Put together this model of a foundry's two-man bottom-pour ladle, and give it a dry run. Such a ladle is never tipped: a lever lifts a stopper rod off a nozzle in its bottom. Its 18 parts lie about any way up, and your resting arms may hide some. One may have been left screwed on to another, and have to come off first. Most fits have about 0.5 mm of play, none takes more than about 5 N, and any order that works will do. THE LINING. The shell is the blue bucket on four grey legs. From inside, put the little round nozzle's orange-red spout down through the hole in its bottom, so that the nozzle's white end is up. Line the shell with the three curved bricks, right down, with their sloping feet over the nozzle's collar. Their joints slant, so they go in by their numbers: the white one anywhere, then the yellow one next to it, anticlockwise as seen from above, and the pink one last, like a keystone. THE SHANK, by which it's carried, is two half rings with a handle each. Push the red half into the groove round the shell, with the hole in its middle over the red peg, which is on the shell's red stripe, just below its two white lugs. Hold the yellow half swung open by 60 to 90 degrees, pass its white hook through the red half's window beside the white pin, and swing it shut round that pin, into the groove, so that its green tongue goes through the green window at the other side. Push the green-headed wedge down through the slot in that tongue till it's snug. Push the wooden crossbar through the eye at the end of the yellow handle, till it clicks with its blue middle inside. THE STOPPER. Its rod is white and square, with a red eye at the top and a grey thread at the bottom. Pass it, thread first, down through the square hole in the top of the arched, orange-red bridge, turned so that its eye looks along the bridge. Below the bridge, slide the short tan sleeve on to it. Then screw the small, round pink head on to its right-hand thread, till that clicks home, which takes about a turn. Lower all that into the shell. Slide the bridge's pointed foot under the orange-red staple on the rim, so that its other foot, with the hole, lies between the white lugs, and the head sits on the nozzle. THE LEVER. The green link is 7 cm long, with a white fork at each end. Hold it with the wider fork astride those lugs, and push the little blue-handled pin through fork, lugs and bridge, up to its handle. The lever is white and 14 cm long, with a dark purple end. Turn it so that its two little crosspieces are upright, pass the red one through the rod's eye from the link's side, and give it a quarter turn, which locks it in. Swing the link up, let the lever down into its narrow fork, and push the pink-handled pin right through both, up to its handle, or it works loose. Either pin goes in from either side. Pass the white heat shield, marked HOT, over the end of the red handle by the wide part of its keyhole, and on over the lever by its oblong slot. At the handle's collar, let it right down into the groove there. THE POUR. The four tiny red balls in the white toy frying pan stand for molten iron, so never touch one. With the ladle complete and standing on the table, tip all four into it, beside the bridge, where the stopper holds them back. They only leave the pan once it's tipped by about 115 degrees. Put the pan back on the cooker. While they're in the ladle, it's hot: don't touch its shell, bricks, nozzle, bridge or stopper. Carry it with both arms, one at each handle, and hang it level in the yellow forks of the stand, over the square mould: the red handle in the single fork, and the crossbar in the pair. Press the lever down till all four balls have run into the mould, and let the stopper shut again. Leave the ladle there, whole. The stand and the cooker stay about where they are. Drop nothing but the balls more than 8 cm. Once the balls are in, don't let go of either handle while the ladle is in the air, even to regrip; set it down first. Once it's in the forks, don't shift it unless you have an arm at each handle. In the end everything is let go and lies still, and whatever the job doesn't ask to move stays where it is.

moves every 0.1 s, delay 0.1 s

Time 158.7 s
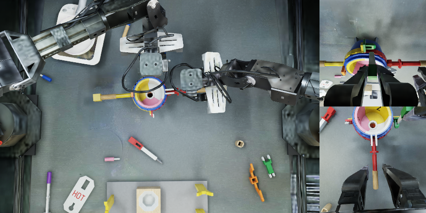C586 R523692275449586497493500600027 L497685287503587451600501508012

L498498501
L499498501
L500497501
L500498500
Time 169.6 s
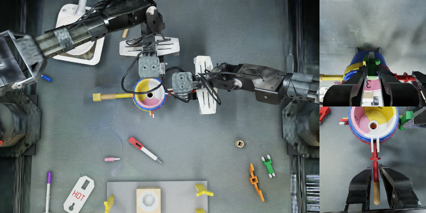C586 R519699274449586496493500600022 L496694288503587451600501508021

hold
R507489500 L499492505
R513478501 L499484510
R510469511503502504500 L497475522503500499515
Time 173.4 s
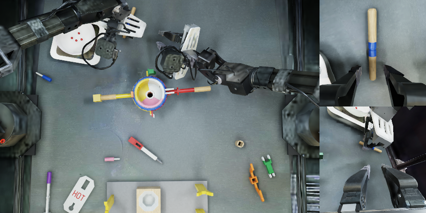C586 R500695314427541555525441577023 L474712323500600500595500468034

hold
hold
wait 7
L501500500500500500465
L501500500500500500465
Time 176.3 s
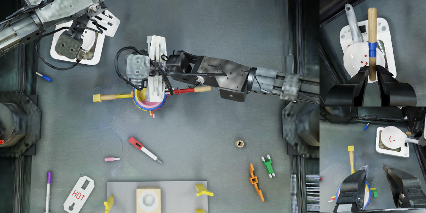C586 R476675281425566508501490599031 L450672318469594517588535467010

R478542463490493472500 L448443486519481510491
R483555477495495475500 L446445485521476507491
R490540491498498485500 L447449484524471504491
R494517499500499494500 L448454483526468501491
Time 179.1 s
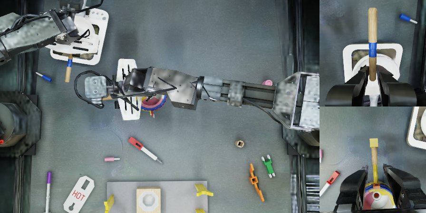C586 R470691270449586497493500600031 L446688300489599505401488505010

L533532494495486488491
L519522486498492493491
L508513488499497498491
L505507491
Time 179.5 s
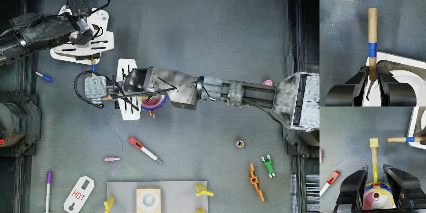C586 R470691270449586497493500600031 L454696298499600500400499491010

L503503496
L502503497
L502503498
L502502498
L501502498
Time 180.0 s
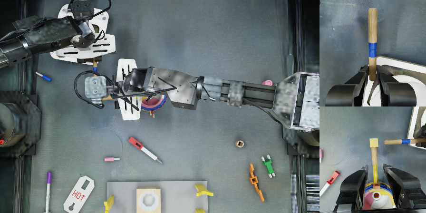C586 R470691270449586497493500600031 L454697297499600499400499491010

hold
hold
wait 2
R496507500
R492513499
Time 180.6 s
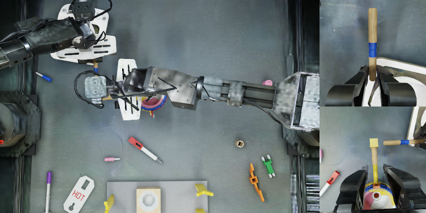C586 R470692270449586497493500600031 L455697297499600500400499492010

R489517499
R488515498
R490511497
R492507497
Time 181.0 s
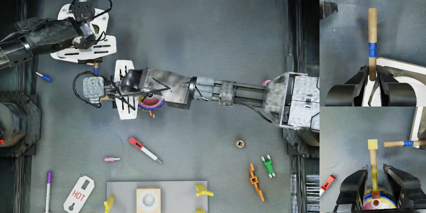C586 R467698271450587497493500600031 L455697297499600500400499492010

R494502496
R495500496
R497499495
R497498495
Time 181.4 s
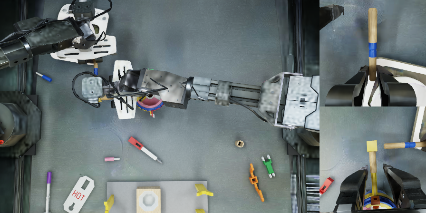C586 R467699271450586497493500600031 L455697297499600500400499492010

R497498495
R498498495
R498499496
R499500497
hold
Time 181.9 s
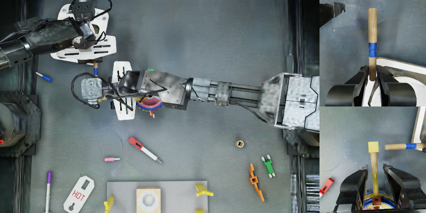C586 R466699270449586497493500600031 L455697297499600500400499492010

hold
hold
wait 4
R500499500500500500476
R500499501500500500476
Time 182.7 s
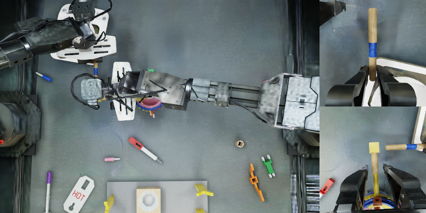C586 R466699270449586497493500600026 L455697297499600500400499492010

R500499500500500500486
R500500500500500500494
R500500500500500500494
R500500500500500500494
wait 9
L500499498
L500500495
L500500492501500500491
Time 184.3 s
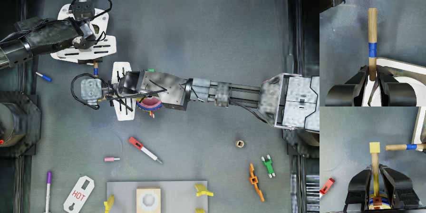C586 R466699270449586497493499600014 L455698296498600499400498491010

L500499490
L501498493
L500499497
hold
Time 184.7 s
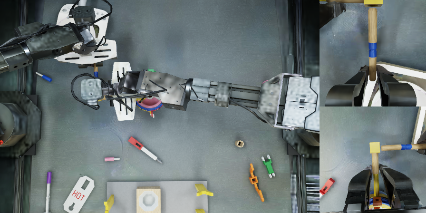C586 R466699270449586497493499600014 L455698294498600500400498492010

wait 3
L499499497
L500499495501500500491
L500500493
L501500495
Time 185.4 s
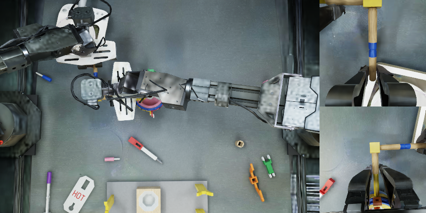C586 R466699270449586497493499600014 L455697293498600501400498491010

L501500494
L501500495
L501500496
L501499497
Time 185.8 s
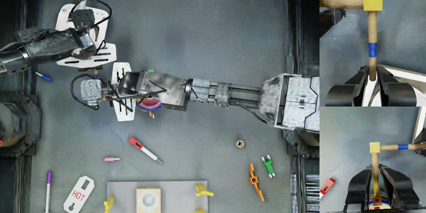C586 R466698270449586497493499600014 L455697292498600502400498491010

L500499498
L501499498
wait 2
R500500500500500500514
R500500500500500500509
R500500500500500500505
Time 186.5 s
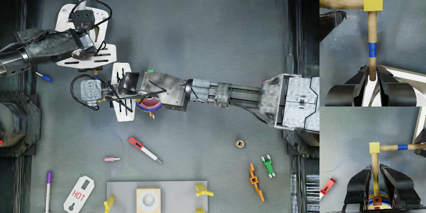C586 R466698269449586496492500600023 L455697291499600502400499491010

hold
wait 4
R500500500500500507500
R499500500500500514500
R500498501500500520500
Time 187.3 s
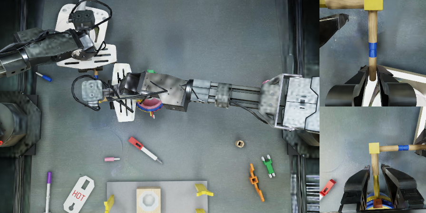C586 R465700269446584496492500600022 L455697291499600501400499491010

R500494502499501522500
R501493503499502515500
R502495503498504506500
R503497502
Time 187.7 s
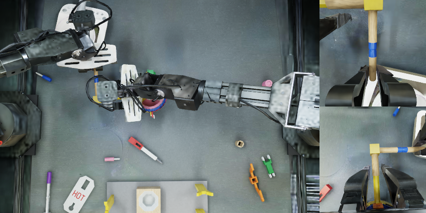C586 R464699269429571495492499600022 L455697291499600501400499491010

R503497501
R503498501
R503497501
R502497501
